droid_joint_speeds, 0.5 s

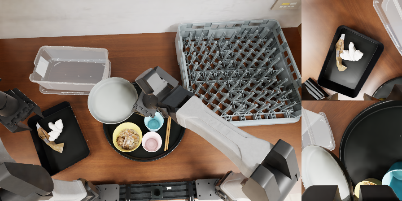R joints 41 97 77 -37 -5 71, 280 73 160, 35 42 -84, -38 -75 -54, 5. L joints 33 97 96 -83 -2 -17, 241 394 206, 7 9 -99, 77 -64 -1, 48. Camera 69 22 794, 36 -2 -93, -5 -100 0

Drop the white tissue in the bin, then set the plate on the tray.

[-0.41, 0.18, 0.11, -0.05, -0.28, -0.51, 1.00, 0.00, 0.00, 0.00, 0.00, 0.00, 0.00, 0.35]
